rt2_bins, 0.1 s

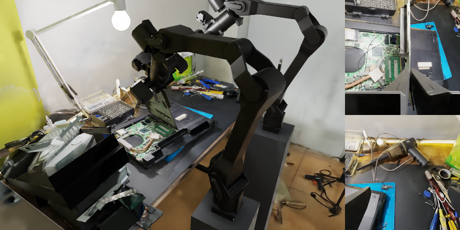R 352 -232 270, 73 1 -68, 0 -100 -2, 86. L 311 91 220, 42 -45 -79, -27 -89 37, 1. Camera -144 737 594, 45 -73 -51, -85 -53 0

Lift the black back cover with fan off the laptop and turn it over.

0 128 128 128 128 128 128 0 128 125 131 131 124 126 255
